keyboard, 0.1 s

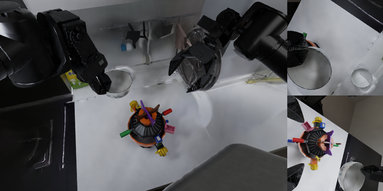R 120 460 358, -59 70 -41, -57 0 82, 92. L -130 436 317, 11 99 10, 64 -15 75, 2. Camera 766, 0 83 56, 100 0 0

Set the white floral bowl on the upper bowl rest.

R> r1 w1 L> d4 r3 s2 e1 x2
